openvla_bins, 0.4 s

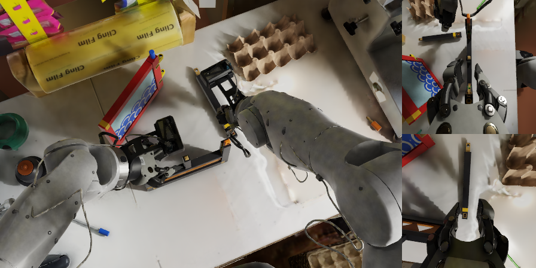R 66 -64 1064, -27 -15 95, 86 -49 16, 39. L -59 58 927, 65 -4 76, 36 89 -26, 23. Camera 1063, 0 -30 -95

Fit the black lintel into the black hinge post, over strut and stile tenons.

121 127 136 128 131 134 85 128 128 128 128 128 128 49
